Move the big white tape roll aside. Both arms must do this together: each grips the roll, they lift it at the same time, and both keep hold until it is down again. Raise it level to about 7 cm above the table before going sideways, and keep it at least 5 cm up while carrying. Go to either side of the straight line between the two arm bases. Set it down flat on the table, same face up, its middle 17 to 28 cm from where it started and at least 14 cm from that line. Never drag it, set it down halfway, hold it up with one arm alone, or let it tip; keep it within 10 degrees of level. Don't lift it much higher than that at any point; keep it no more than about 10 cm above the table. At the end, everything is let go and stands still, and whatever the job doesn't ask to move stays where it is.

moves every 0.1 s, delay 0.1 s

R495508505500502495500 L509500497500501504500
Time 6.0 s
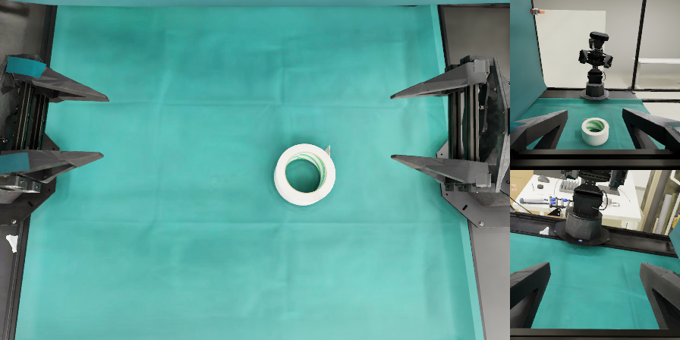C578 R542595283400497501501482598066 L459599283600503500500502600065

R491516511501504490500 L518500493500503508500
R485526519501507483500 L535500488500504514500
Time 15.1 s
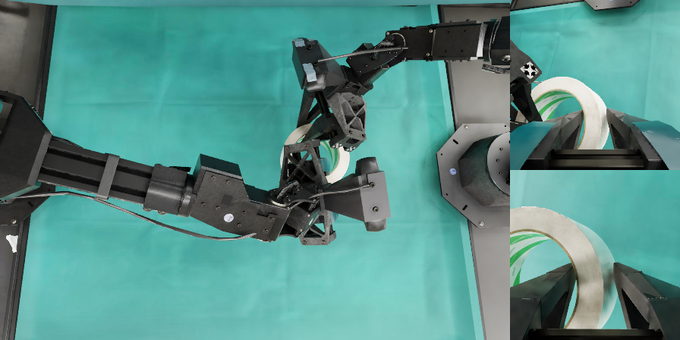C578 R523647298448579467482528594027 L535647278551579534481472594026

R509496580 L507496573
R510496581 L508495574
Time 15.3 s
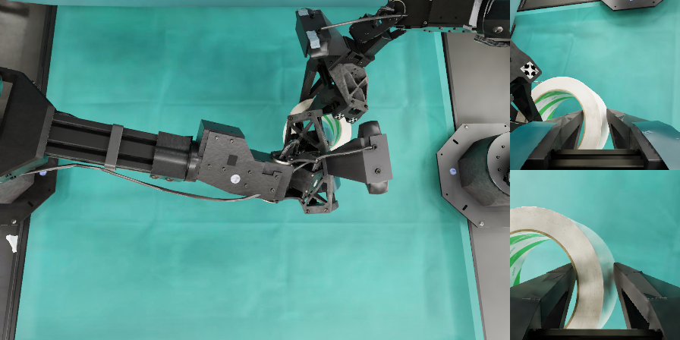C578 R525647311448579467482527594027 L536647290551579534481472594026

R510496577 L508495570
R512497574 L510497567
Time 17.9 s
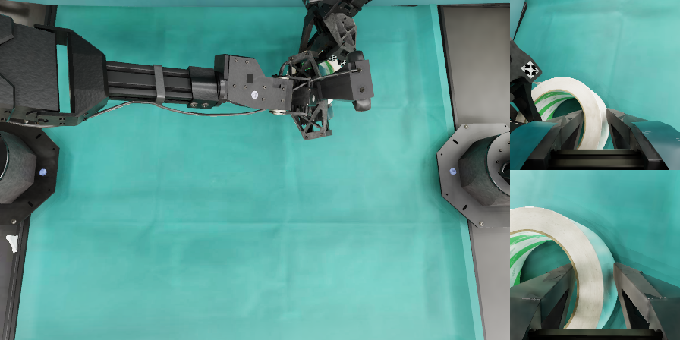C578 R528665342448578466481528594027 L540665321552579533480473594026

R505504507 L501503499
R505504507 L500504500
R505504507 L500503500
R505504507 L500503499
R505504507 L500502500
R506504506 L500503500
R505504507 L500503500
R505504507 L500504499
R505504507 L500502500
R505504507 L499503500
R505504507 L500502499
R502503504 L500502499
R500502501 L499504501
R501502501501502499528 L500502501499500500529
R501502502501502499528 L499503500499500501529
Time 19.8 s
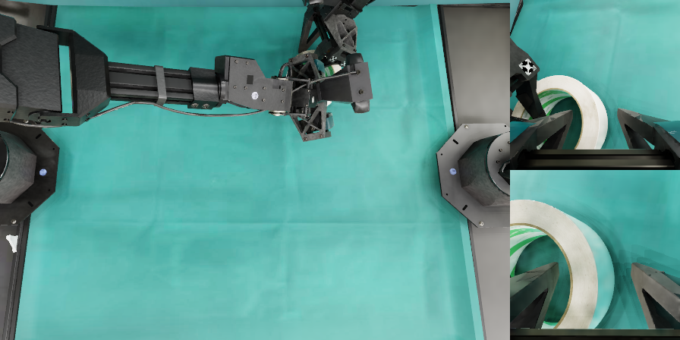C578 R529667343448579468482527595053 L539666321551580533481473595053

R497497498 L500498502
R499489499 L499490501
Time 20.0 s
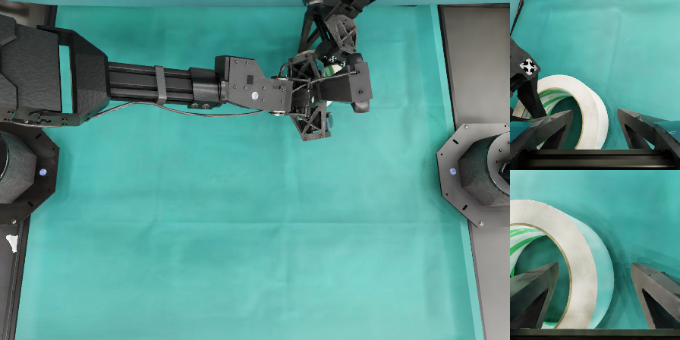C578 R529667343448579468483527595053 L539666321551580533481473594053

R502480501 L498481501
R504466503 L496465500
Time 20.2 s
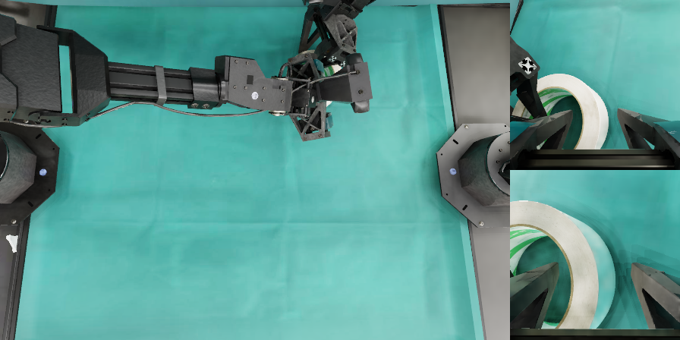C578 R529665342449579467484529594053 L539667321549581533481473594053

R506456505 L495450500
R509449508 L492442498
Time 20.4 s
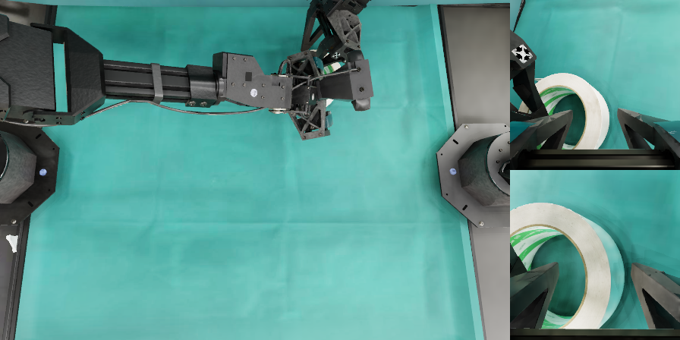C578 R530659341449579466483530594053 L538660321550580533481473594053

R511446510502499502500 L489442498
R512452510503499502500 L487449498
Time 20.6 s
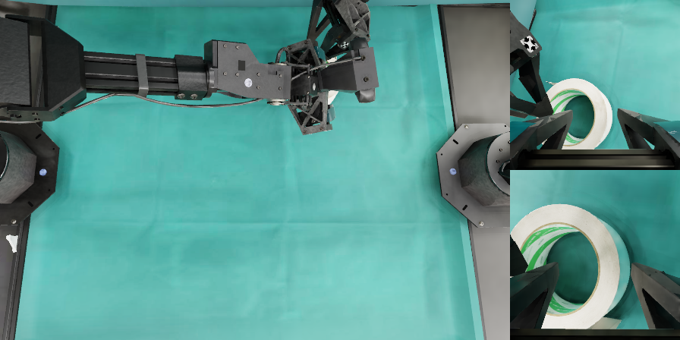C578 R532651342449579466483530594053 L536652321550580533481473594053

R512459509503500501500 L486456498
R507473507 L490472498
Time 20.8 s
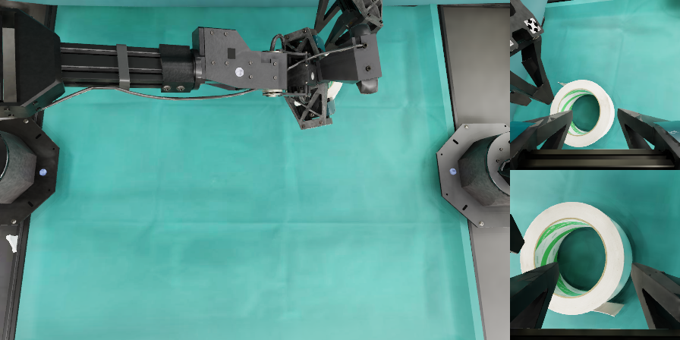C578 R534646343449579466483530594053 L535647320550580533481473594053

R502483506503500502500 L495483499
R499490506503500502500 L497490500
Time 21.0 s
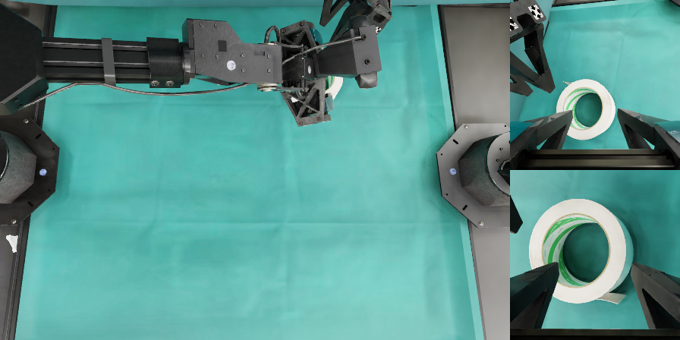C578 R535643343449579466483530594053 L533643320550580533481473594053

R499493505 L499490500
R499492505 L499491500
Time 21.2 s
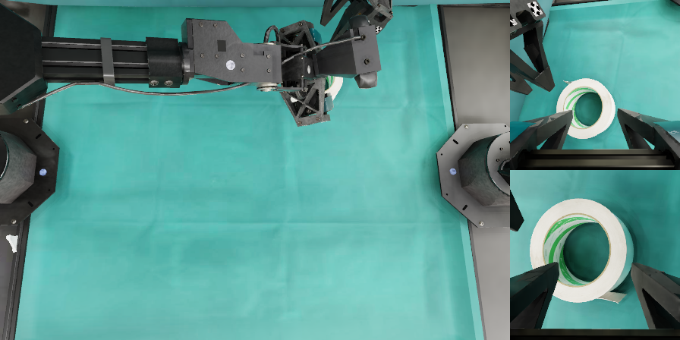C578 R535643343449579466483530594053 L533643320550580533481473594053

R498492505 L499489501
R499494505 L499493500
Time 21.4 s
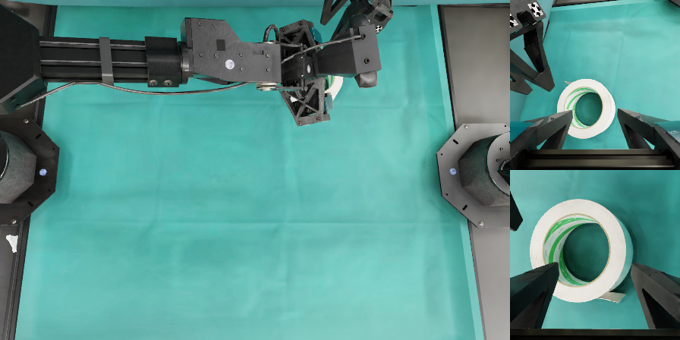C578 R535642344449579467483529594053 L533642320550580533481473594053

R499496502 L500495499
R500498501
